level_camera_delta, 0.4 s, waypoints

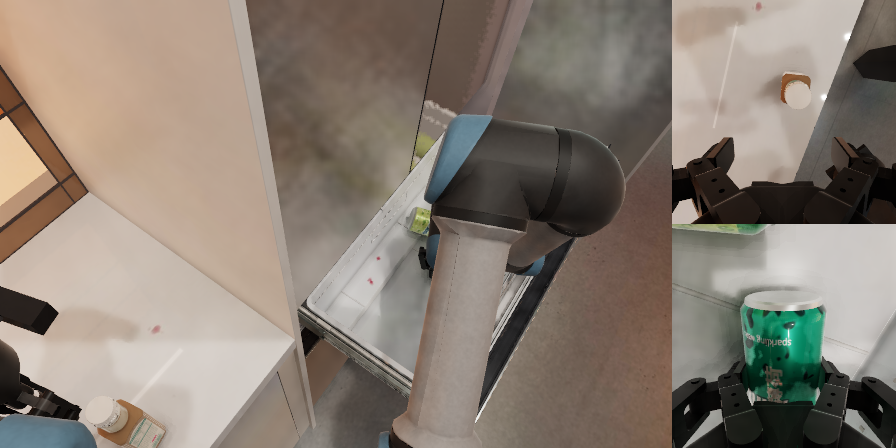R 276 1114 564, 14 97 -18, 96 -18 -22, 56. L -343 591 132, -2 100 -2, 95 1 -31, 85. Camera 1152, 0 84 54, 100 0 0

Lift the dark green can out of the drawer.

R498485501500500500475 L500500500
